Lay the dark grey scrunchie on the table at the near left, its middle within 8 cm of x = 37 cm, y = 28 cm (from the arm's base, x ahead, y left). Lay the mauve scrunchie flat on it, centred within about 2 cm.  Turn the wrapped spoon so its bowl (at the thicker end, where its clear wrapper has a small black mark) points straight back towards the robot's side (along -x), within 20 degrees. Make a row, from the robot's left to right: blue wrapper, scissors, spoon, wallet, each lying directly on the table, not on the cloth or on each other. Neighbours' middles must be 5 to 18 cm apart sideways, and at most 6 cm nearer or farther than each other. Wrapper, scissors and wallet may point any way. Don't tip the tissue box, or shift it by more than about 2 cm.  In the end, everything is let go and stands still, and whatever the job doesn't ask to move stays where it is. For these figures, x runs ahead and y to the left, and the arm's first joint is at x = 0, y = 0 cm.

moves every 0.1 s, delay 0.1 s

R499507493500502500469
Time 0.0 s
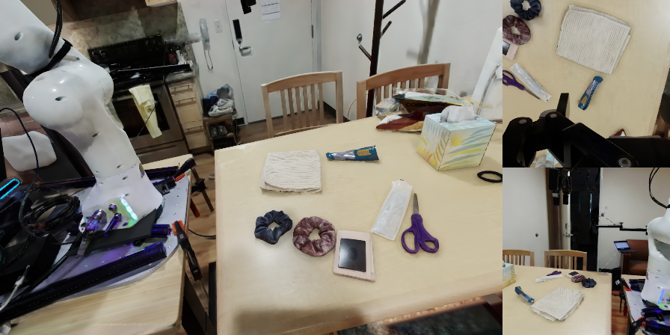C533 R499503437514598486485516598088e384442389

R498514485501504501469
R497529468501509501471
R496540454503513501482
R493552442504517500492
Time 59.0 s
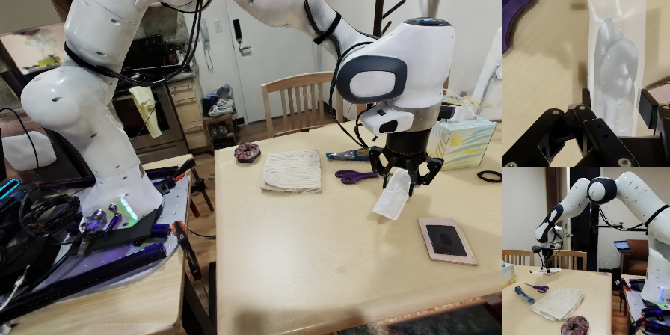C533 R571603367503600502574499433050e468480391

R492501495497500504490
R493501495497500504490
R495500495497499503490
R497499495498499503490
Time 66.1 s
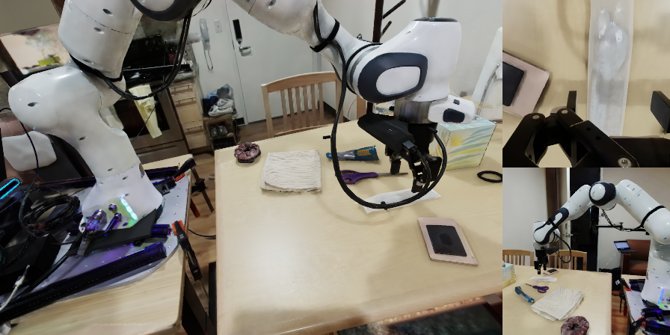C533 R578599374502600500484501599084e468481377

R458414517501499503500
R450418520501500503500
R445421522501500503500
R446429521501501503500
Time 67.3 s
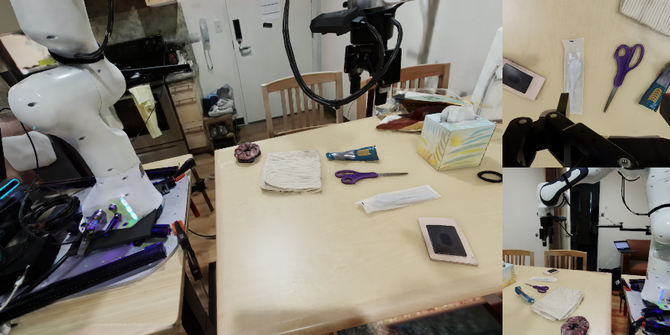C533 R555554384501600499480502598088e440452383

R499498503502502502500
R499498502
R500497501
R501497500
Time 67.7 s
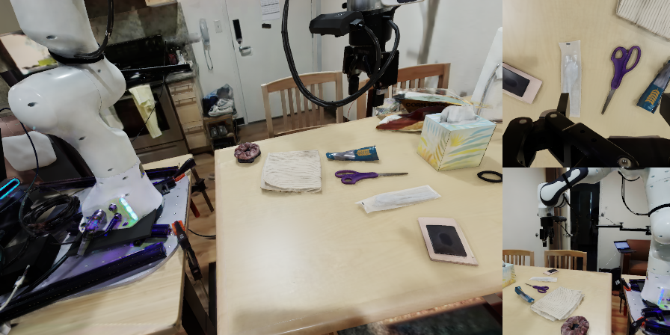C533 R554554384500600500481500598088e439452383

R502497500
R502499500
hold
R502501500
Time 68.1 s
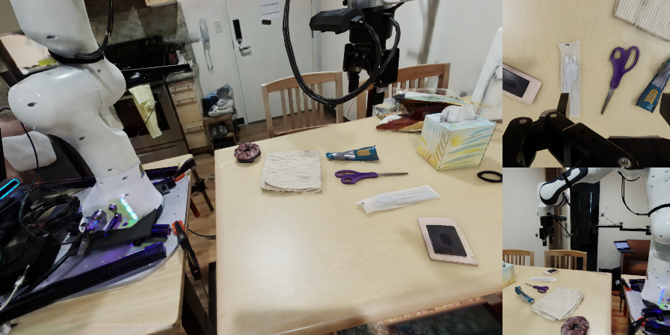C533 R554553384500600500481500598088e440452383

R502502500
R502502500
R502502500
R502502500
R502502500
R501502500
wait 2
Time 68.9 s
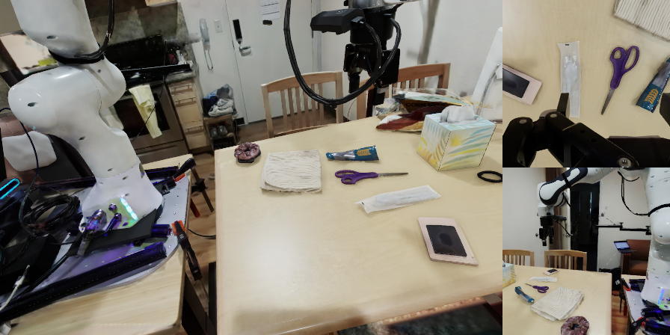C533 R554554384499600501482499598088e440452383

hold
hold
hold
hold
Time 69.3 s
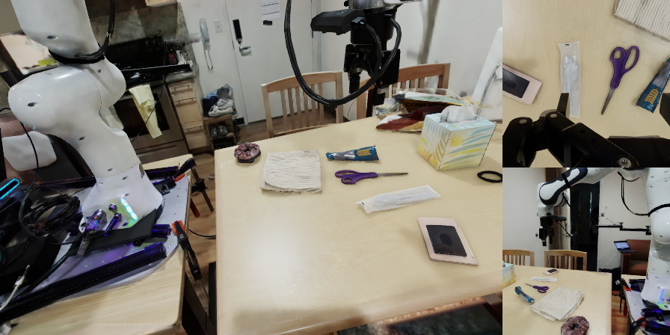C533 R555554384499600501482499598088e440452383

hold
hold
hold
hold
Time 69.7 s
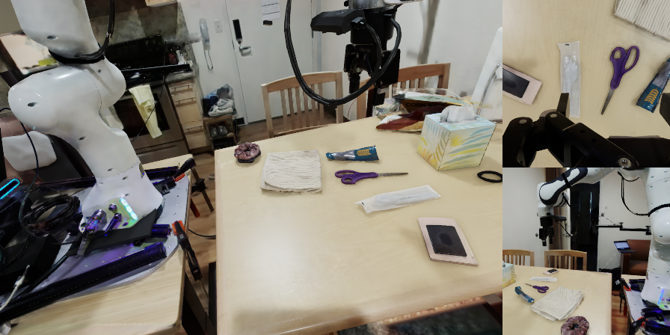C533 R555554384499600501482499598088e440452383

done
